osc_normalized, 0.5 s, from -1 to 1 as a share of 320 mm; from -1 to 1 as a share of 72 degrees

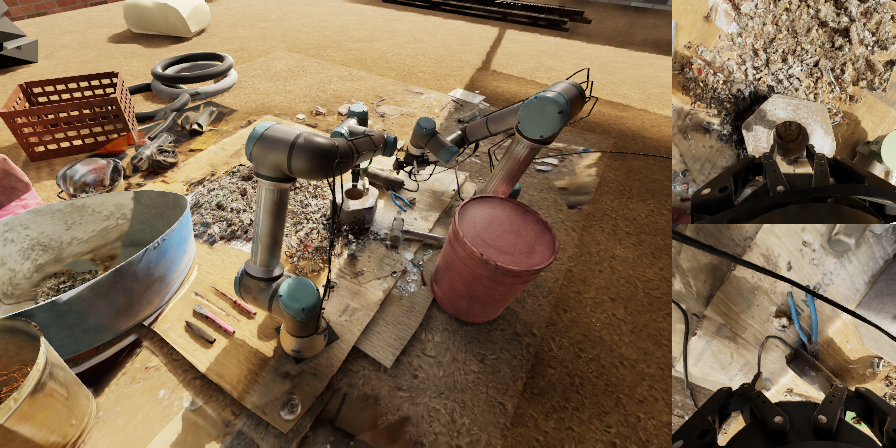R 376 -313 113, 32 -16 -93, 42 91 -1, 88. L 406 -44 156, 0 0 -100, 81 -59 0, 51. Camera -548 702 1042, 60 -41 -68, -56 -83 0

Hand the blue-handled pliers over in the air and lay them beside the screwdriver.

[-0.023, 0.063, -0.051, 0.031, 0.071, 0.025, 0.49, 0.000, 0.000, 0.000, -0.001, -0.001, 0.000, -0.18]
